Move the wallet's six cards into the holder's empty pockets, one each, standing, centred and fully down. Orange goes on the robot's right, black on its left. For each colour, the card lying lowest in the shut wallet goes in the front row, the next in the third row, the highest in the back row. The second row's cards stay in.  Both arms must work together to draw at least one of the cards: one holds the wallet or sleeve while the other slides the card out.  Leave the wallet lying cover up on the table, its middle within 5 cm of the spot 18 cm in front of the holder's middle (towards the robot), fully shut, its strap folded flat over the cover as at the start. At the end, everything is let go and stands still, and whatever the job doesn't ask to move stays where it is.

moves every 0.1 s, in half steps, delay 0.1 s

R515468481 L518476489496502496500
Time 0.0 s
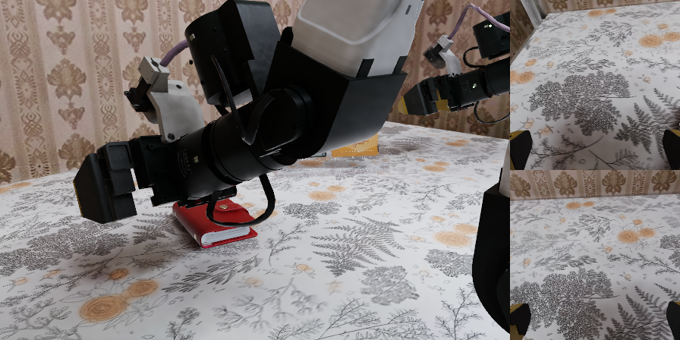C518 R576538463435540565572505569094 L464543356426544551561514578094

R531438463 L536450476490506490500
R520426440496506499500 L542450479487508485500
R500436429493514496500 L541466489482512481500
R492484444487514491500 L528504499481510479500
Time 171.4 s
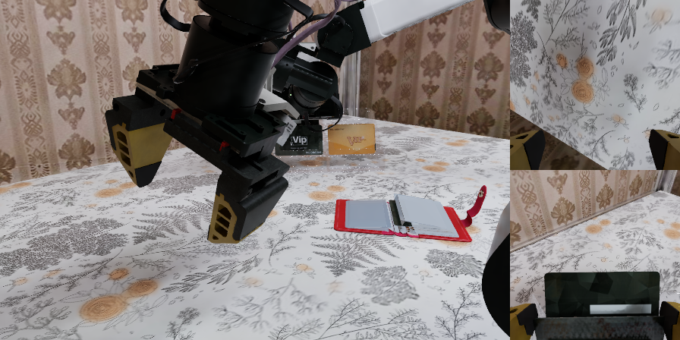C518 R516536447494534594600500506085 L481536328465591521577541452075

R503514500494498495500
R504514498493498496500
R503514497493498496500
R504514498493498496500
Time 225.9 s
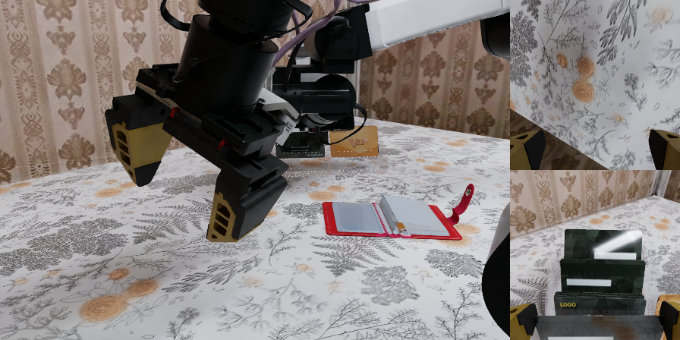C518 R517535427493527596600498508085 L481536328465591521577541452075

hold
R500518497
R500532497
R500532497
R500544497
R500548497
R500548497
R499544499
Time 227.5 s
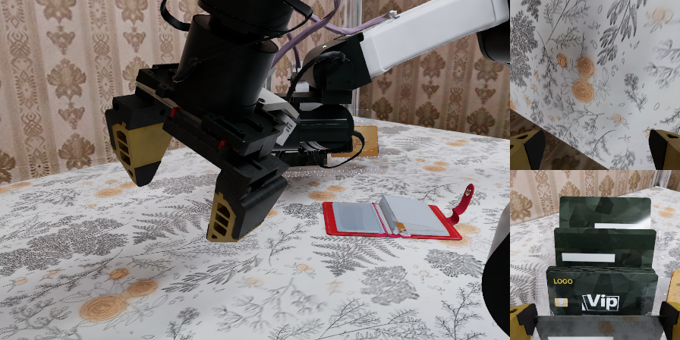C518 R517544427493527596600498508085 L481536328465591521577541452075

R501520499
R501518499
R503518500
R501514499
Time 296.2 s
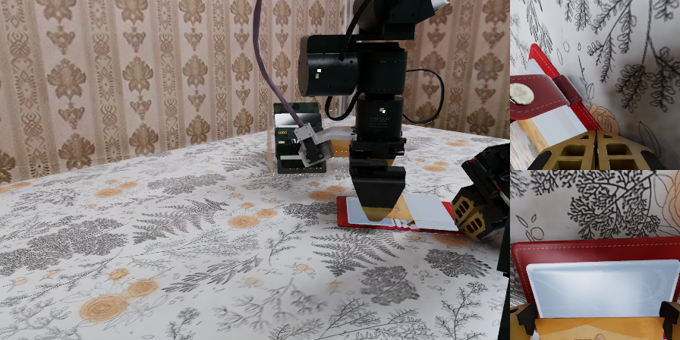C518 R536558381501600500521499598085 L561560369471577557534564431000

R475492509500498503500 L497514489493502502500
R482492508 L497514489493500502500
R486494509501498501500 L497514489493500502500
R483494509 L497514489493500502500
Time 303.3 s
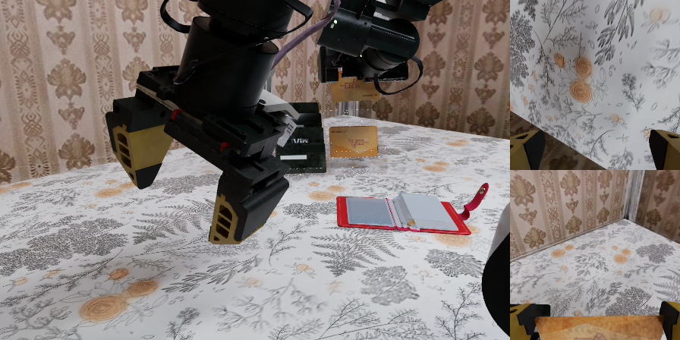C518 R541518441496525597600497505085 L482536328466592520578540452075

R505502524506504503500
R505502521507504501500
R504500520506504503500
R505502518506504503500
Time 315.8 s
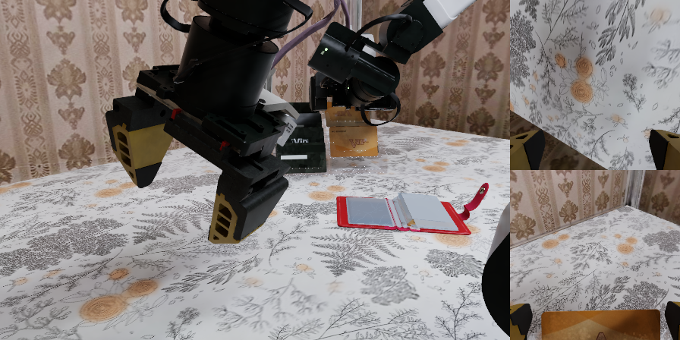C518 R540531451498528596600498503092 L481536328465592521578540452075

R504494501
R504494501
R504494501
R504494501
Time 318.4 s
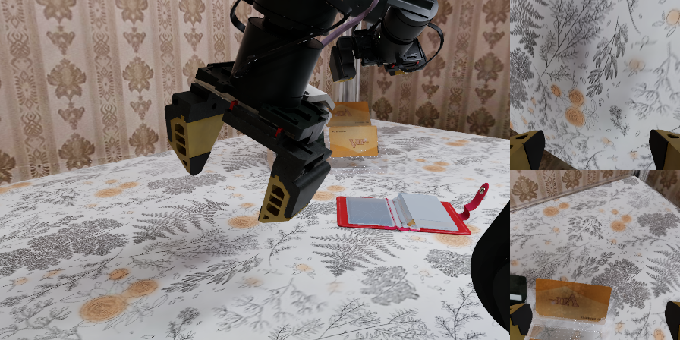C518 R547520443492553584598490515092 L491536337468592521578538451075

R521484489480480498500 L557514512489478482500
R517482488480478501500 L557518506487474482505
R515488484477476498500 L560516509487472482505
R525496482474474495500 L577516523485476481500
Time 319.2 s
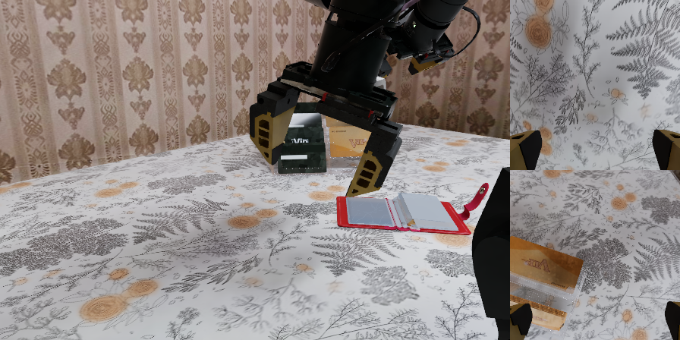C518 R557521441486568572592483534092 L511537350477596517587528458080

R516490482479478499500 L555516508485480486500
R518490481479476499500 L555516505484478485500
R523496478477474495500 L561516508482476484500
R532498478474472492500 L577518520481478482500
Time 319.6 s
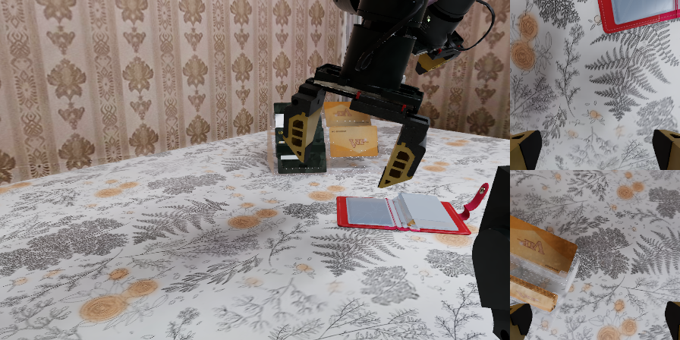C518 R562521440482574564588483545092 L521537357481597513590522463080

R523492481479478497500 L561518508482482484500
R525494476477476495500 L561518505481480482506
R527498474476474494500 L565516506479478481506
R536500473473472491500 L580518517479480481500
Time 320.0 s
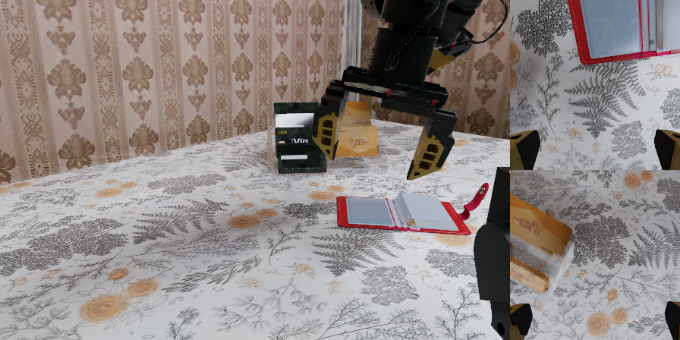C518 R566521439480580557583483553092 L530538363485598510593517468084

R529496475477478495500 L565520503481484482500
R527496474477476495500 L562520501479482481500
R529498469476474494500 L565520503478480482500
R536498470474472492500 L577520517477480481500
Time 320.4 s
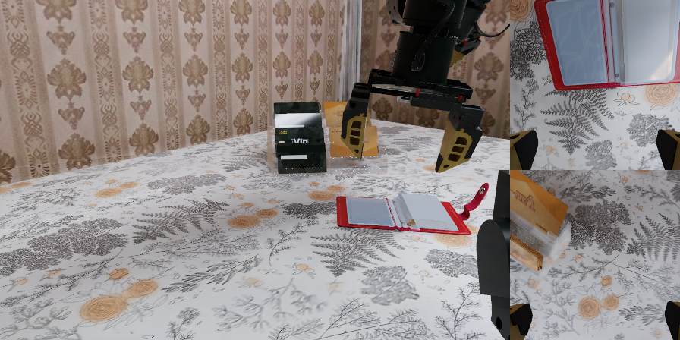C518 R570521438479585548577484562092 L540539369491599508596511473085

R527496474477476495500 L565520503480484484500
R534496469473470494500 L536518485478486488500
R543498466467466491500 L512516470480488492500
R536496468473470494500 L505516472480492495500
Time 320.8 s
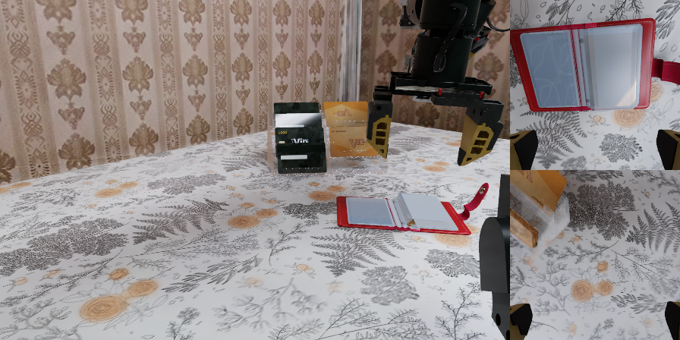C518 R575521437480589541571485569092 L548539375496600507597506476085

R537496463471470493500 L505516472480494495500
R532496459473468494500 L503516473481494496500
R535496462470470494500 L503514476484496496500
R524492468477476498500 L502510483489498498500
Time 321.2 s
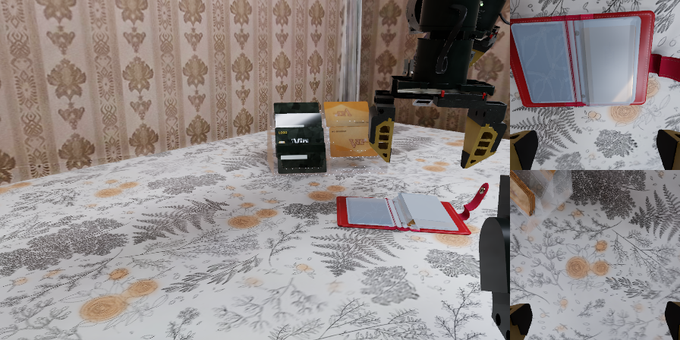C518 R581522435482594528561488578092 L549540373497600502598503479085

R520490467477478501500 L501504490494498497500
R516488468479480502500 L500502494
R516486471479482502500
R517484472480482504500
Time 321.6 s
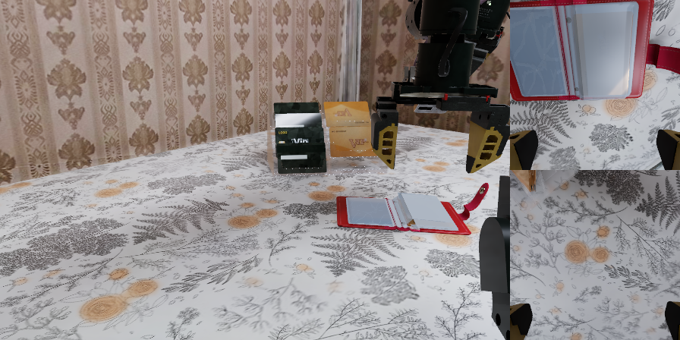C518 R584523434484596521555491583092 L550541371499600498598501479085

R516484471480482504500
R513482471480482504500
R509480473483486506500
R502478474488490508500
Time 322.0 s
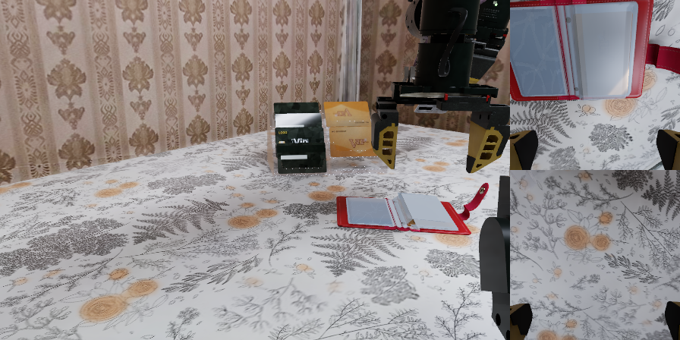C518 R588524433487598515549494587092 L550541371499600498598501479085

R496478477489492509500
R494476480490494510500
R492476479489496512500
R492476482491496513500
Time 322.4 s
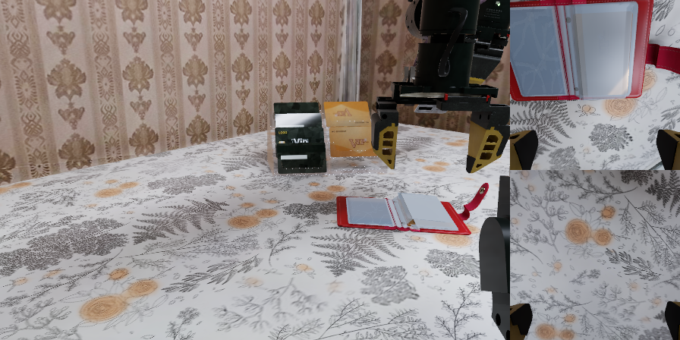C518 R589524432488598513547495588092 L550541371499600498598501479085

R492478485492498512500
R493482490495498509500
R493490493
R496498499
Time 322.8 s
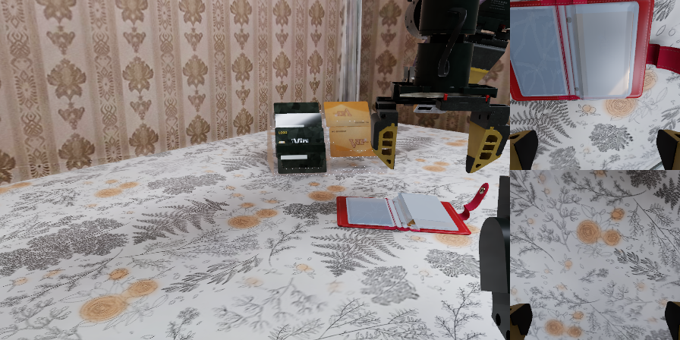C518 R588521430483598509546500589092 L550541371499600498598501480085

hold
hold
hold
hold
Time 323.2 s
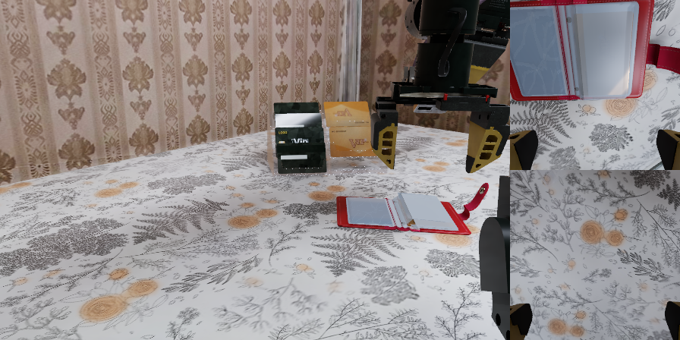C518 R588521430482598508546501589092 L550541371499600498598501480085

L502530507
L502554513501498501500
L504570520
L505562524
L505556524
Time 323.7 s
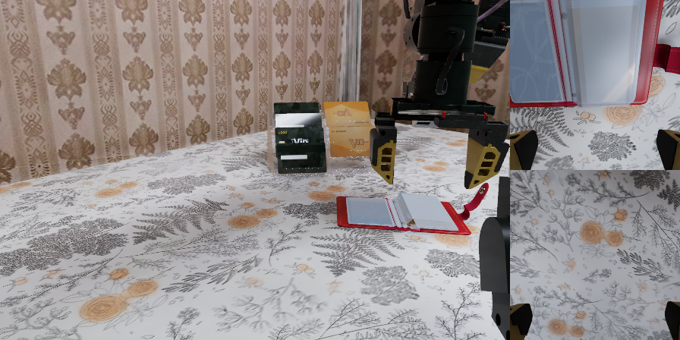C518 R588521430482598508546501589092 L550547370499600497598501480085

L505548524
L505546521503496500500
L505544518
L503534514
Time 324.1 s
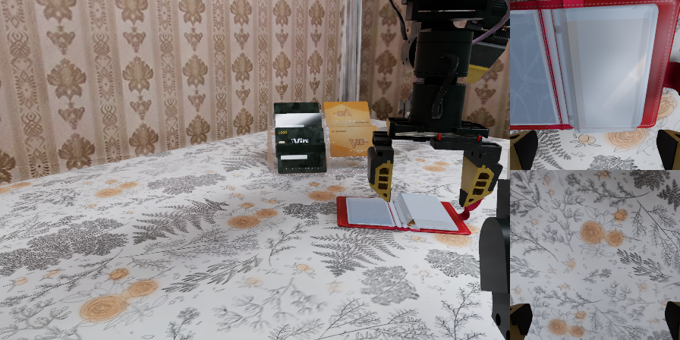C518 R588521430482598508546501589092 L550553372499600498598501480085

L503530511
L503528508
L503532506
L502534504
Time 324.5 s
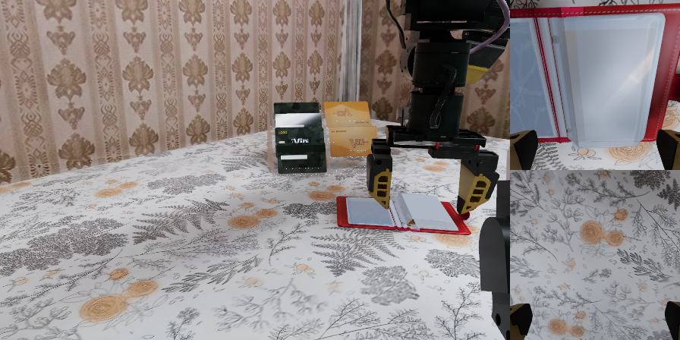C518 R588521430483598508546501589092 L550555373499600499598501481085

L503528506
L502522507
L505518507500498500495
L507516504499498501495
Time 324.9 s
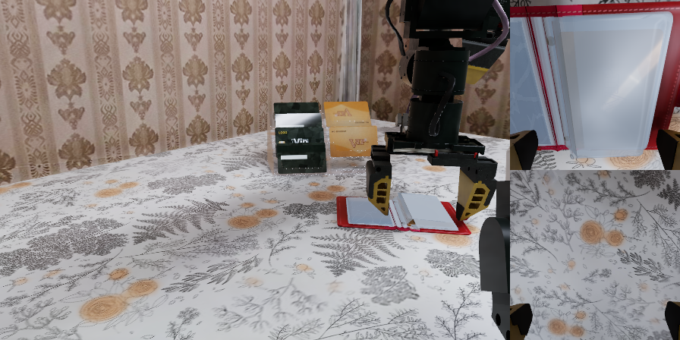C518 R588521430483598508546501589092 L550557373499600499598501481085

L509516503499498501495
L510516501499498501495
L507516501499498501495
L506516503499500501495
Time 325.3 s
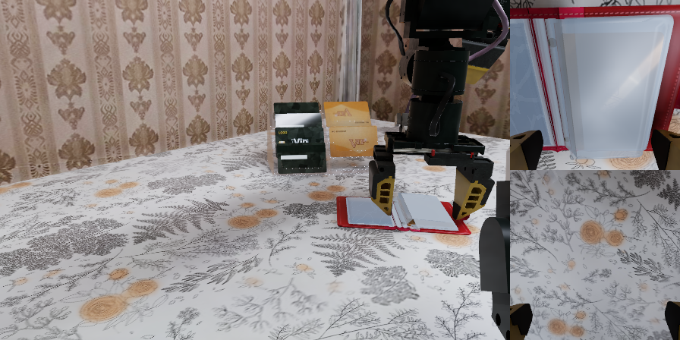C518 R588521430483598508546501589092 L550557373499600499598501482077

L506516503499500501495
L506516503499500501495
L507514501499500501495
L504510501499500501495
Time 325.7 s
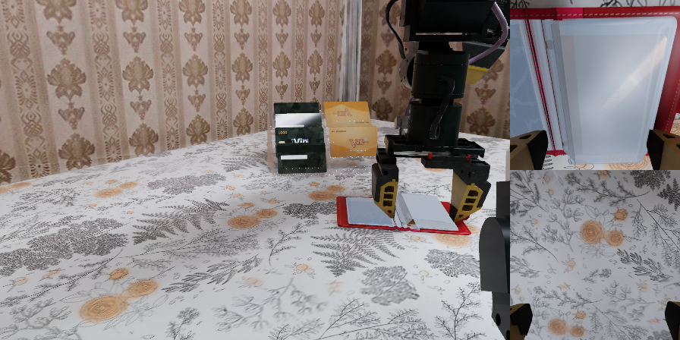C518 R588521430483598508546501589092 L550558373499600499598501482071

L501506501500500500495
L500506500499500501495
L499506499499500501495
L499504499499500501495
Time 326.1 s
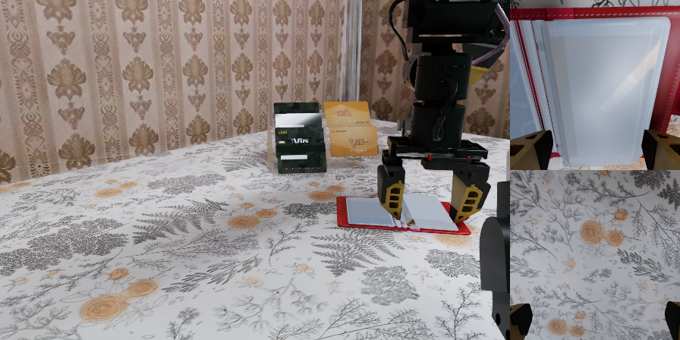C518 R588521430483598508546501589092 L551559373499600498598501482063

L496504499499500501495
L496504499499500501495
L493504499499500501495
L493504499500500503495
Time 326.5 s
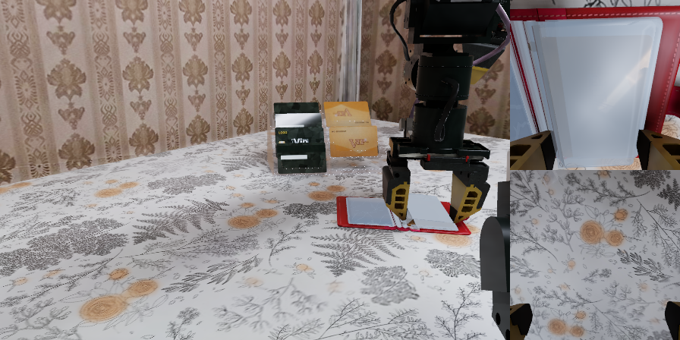C518 R588521430483598508546501589092 L552559373500600498598499482056

L492504500499500504495
L492504500
L489504500
L489504500
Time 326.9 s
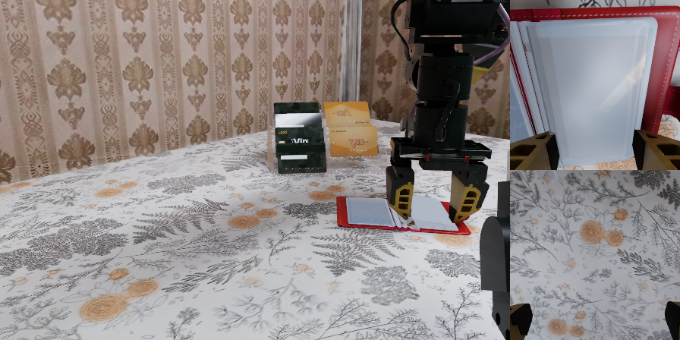C518 R588521430483598508546501589092 L553559373501600498598499481051

L489504500
L489504500499500504495
L489504500499500504495
L489504500
L490504502499500504509
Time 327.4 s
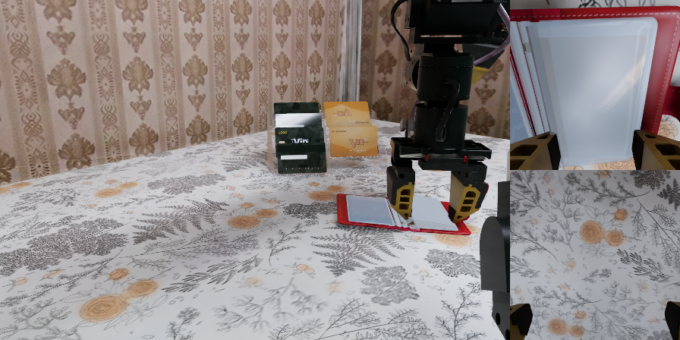C518 R588521430483598508546501589092 L553559373501600498598499481050

L490504502
L490504502
L490504502
L490504502
L490504502
L490504502
L490504502
L490504502
L490504502
L490504502
L490500502497500489506
L490496502495500473500
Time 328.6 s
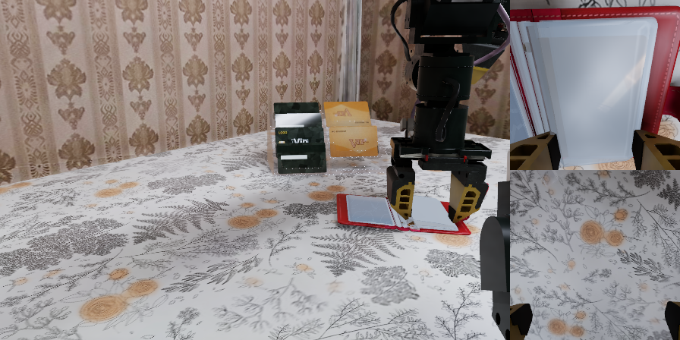C518 R588521430483598508546501589092 L553559373501600498598499481050

L489492503493500461500
L487488505491500454500
L489486503490502452500
L487484502490504452500
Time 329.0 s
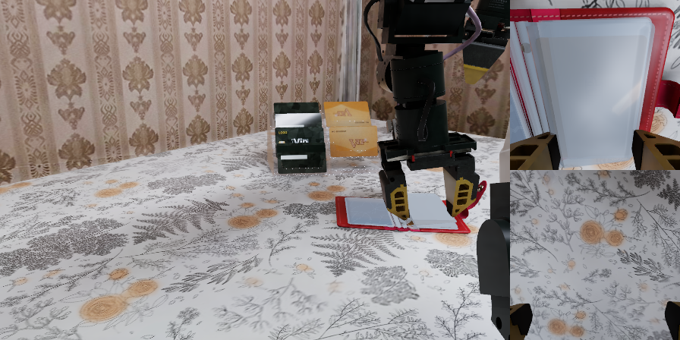C518 R588521430483598508546501589092 L552558373520598495596479484049

L486484503493504452500
L485484502493504452500
L483482503493502452500
L480482504494502454500
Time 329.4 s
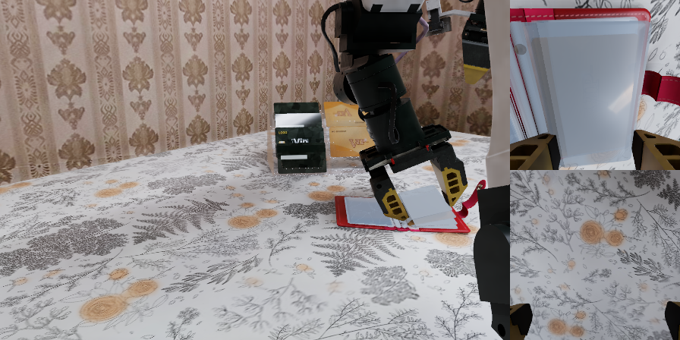C518 R588521430483598508546501589092 L552556373542590490589457485049

L480482504494502454500
L477482504494502454500
L482484502496502469514
L487484502499502483512
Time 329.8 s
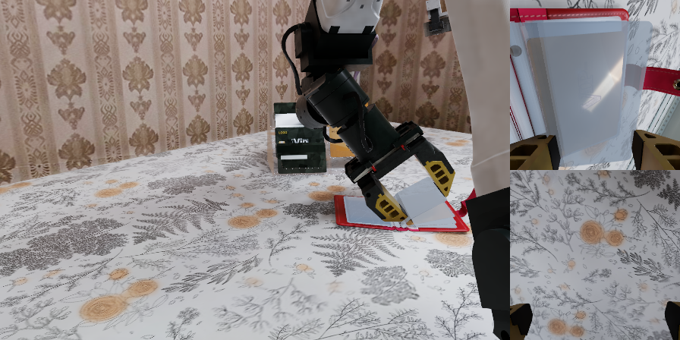C518 R588521430483598508546501589092 L551554374566574486573433489051

L492486500504504496518
L494492497503504500511
L493494499501504501507
L490498499
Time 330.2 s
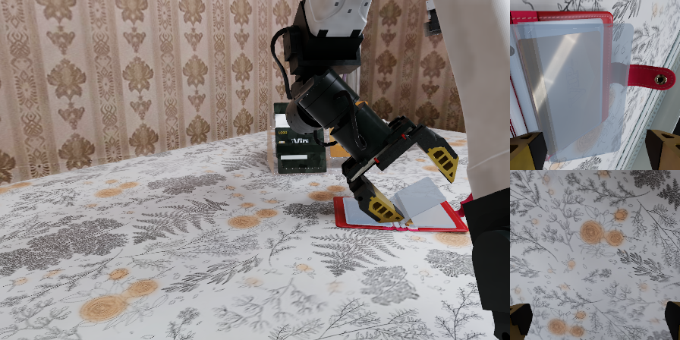C518 R588521430483598508546501589092 L551552374570570486569428490070

L487478491506504520500
L487456485508504535500
L486438479513506550500
L492418476518506557500
L501424479526510560483
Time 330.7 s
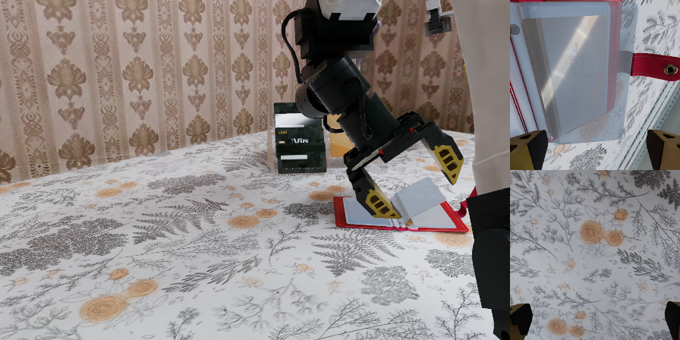C518 R588521430483598508546501589092 L550550372558580485579440487071

L506442476529514560483
L510468474532520560472
L512482478535524562481
R480520468485494505484 L512486484542526564472
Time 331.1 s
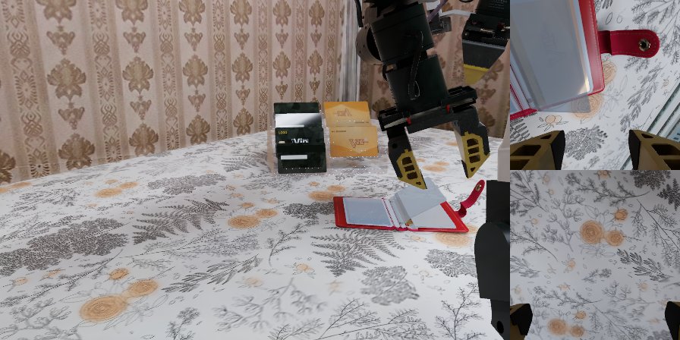C518 R588521430483598508546501589092 L554544368535593490589464473046

R462540438469486510484 L511482491548528566482
R447558410455482513472 L509482503552530565472
R437570392447478516480 L506484511555532562481
R432570385443478518471 L498488523555534559494
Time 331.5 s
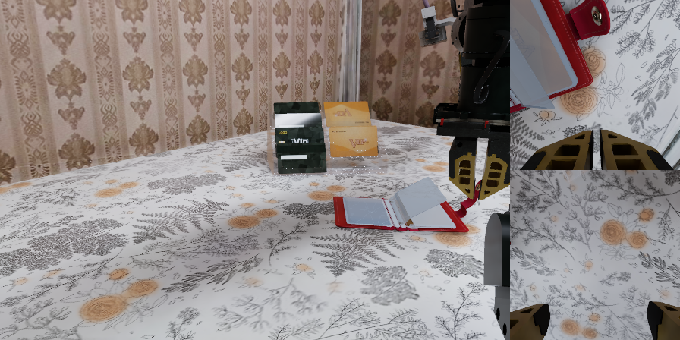C518 R584526424481598496541512591063 L560547361500600502586502449003

R426564385441480522480 L494488530554536553500
R426562385440482523470 L492488541554538548500
R428560384439482525480 L493486548554544545500
R429558382437482524471 L496486554553548543500
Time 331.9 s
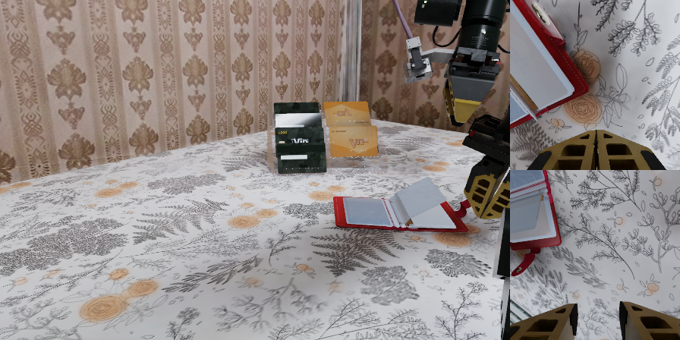C518 R576535411477593472530534589030 L561552359478596519571529436000

R428554381437482524481 L502484557553550543500
R447532413453488519494 L503474552544536530500
R468510443468494514500 L503466547533522517500
R486492468479500511500 L503460541526510508500
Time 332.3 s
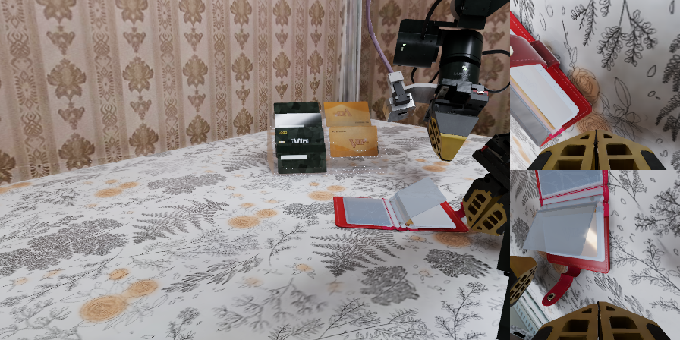C518 R566546396474581447518558579000 L561556362467584542544553428000

R495494476483502506500 L501464531520506505500
R501496479487502502500 L499468521516504504500
R506500479487502499500 L498472517513502501500
R506500481490500499500 L499474513510502501500
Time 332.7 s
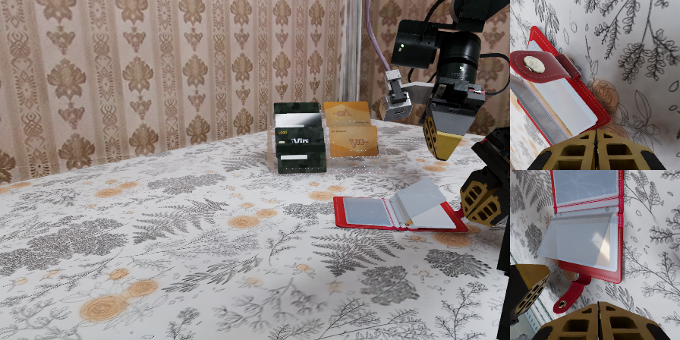C518 R564545394471577444516562577000 L561554365466581548541559430000

R504498487493500499500 L500478508508502500500
R500496492 L500484506
R501498496 L500494503
hold
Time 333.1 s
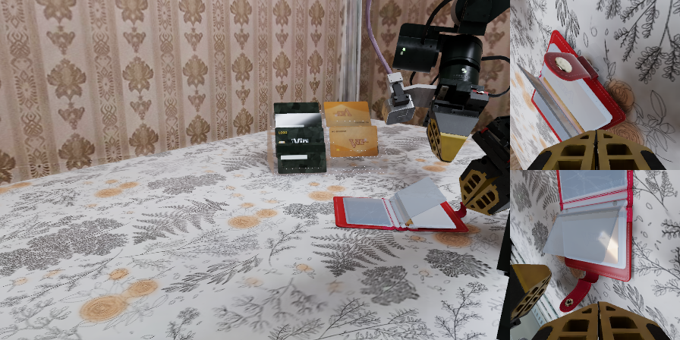C518 R565545393471575441517565574000 L561551367466579551540562432000

hold
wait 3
L495516509499496499500
L491530519499492499500
L491540522499490499500
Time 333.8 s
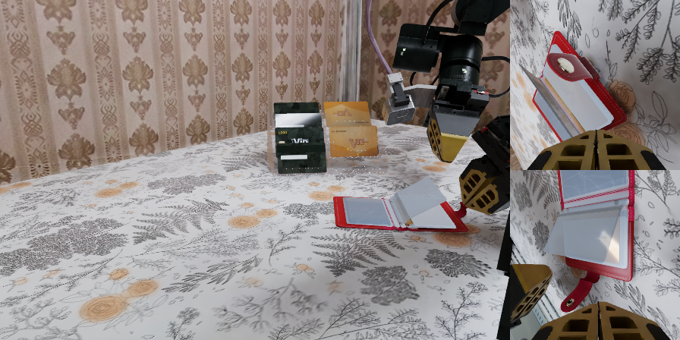C518 R565545392471575441517565574000 L561551367467578552540562433000

L488550519496492502500
R498514493 L493546513497494500500
R495528485501498501500 L497540509
R494540480 L497540503
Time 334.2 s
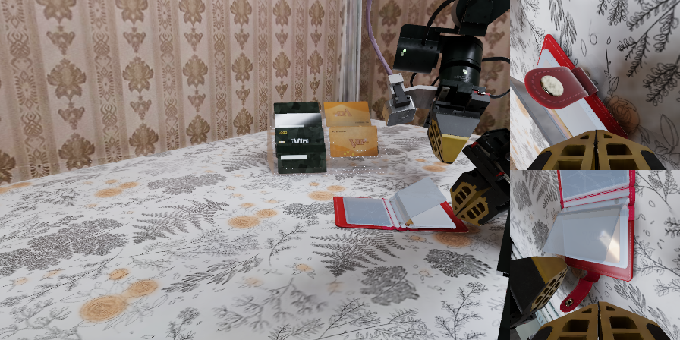C518 R565546391471575440516565574000 L560556370465578551542562434000

R487546482501498501500 L496542502
R484552485 L494534500
R484558485501500499500 L494526500
R490546490 L494518500
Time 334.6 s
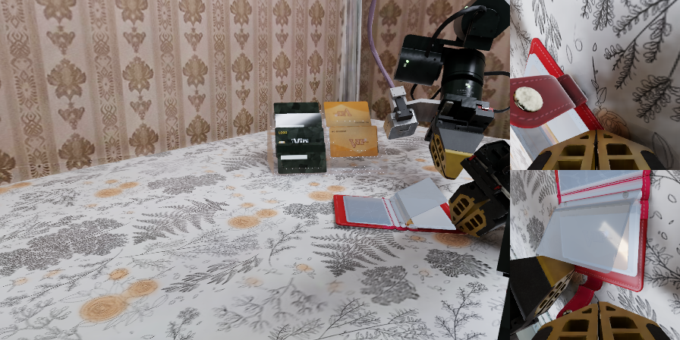C518 R565551387472575440514565574000 L560559370465578552542562434000

R490530499 L493518499
R476518508 L491518497496496502500
R465516511 L491520497494496503500
R455514513 L493518496496498502500
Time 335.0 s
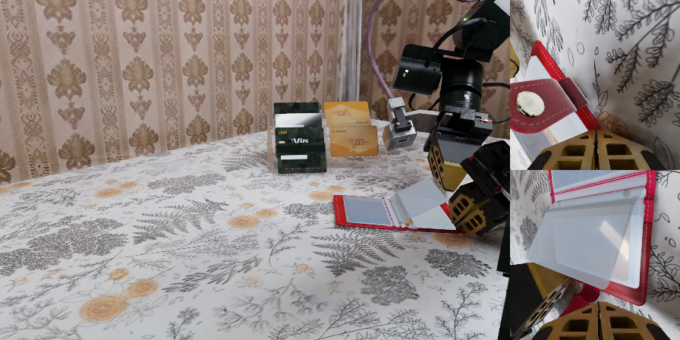C518 R564554386472574439513566574000 L560560370466578552542563435000

R444504513 L494516497494498500500
R447488513 L493516496494498500500
R455478513 L494516495494498500500
R455474513507502495500 L494516495494498500500
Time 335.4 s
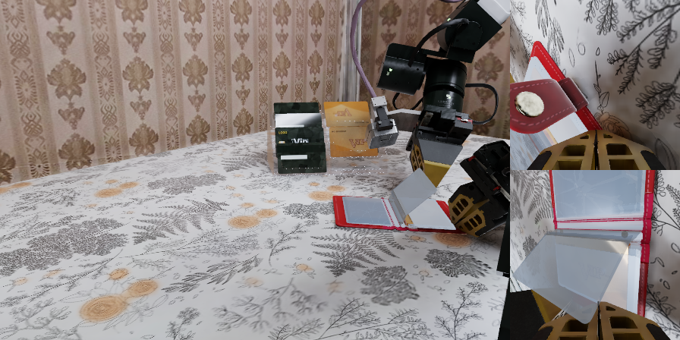C518 R558553387471574440512566574000 L560560371465578553542563435000

R455476513510502493500 L494516495493498502500
R450488513515502490500 L494516495494498500500
R445502515521504486500 L494516495494498500500
R443520518524506486500 L494516495494498500500
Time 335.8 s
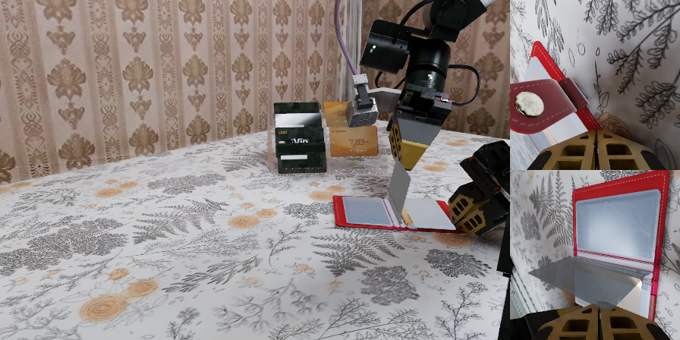C518 R549546388468575442510564577000 L560560371465578552542563435000

R443534521526506486500 L494516495494498500500
R447550525525508488500 L494516495494498500500
R450560524524508489500 L494516495494498500500
R463566523518506489500 L494516495494498500500
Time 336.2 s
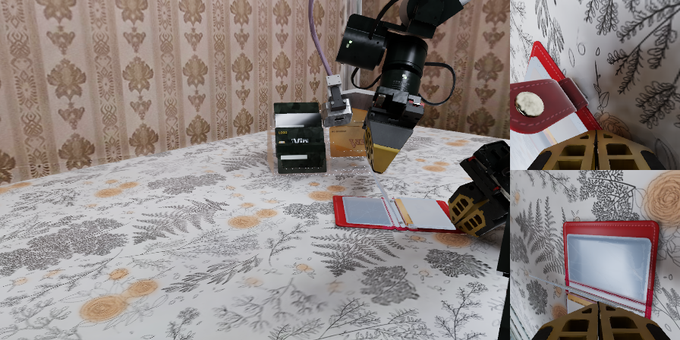C518 R539549389470582450512555583000 L560560371465578553542563435000

R470566521512506492500 L494516495494498500500
R478548518510504495500 L494516495494498500500
R477528516508504500500 L494516495494498500500
R482486513510504501500 L494516495494498500500
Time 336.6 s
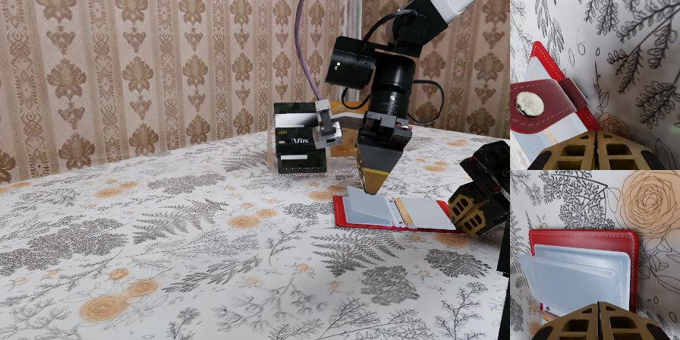C518 R538556390475585454515551585000 L560560371465578553542563435000

R488454510510504501500 L494516495494498500500
R492446509508502500500 L494516495494498500500
R499444501518502495520 L494516495494498500500
R504444493529500489520 L494516495494498500500
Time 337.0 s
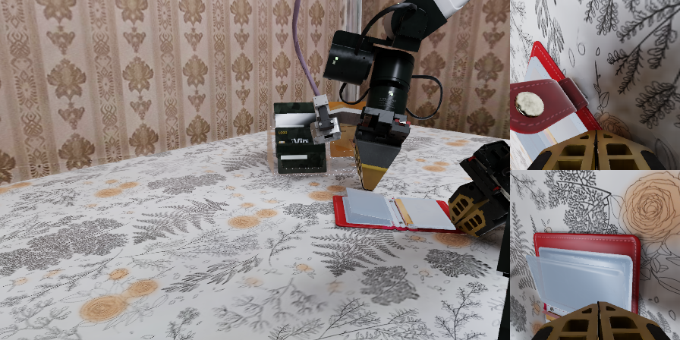C518 R537554390475586455516549586002 L560560371465578553542563435000

R506454484539498482540 L494516495494498500500
R512464481546498477527 L494516495494498500500
R518476487551500471540 L494516495494498500500
R525492493555502467526 L494516495494498500500
